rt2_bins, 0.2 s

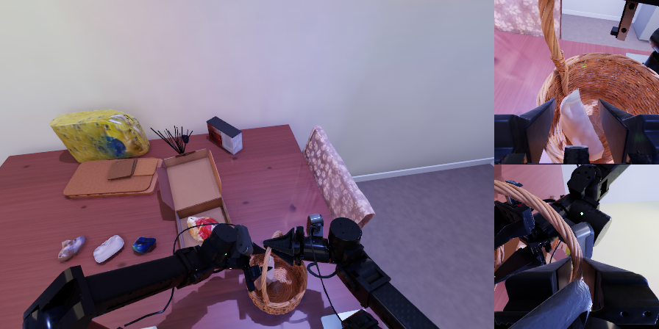R 185 -84 241, 24 97 -11, 9 9 99, 13. L 196 -84 118, 10 -84 -53, -98 -18 9, 50. Camera -68 -28 801, 69 -3 -72, -7 -100 -3

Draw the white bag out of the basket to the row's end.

0 127 128 128 128 128 128 255 128 127 127 128 128 128 111
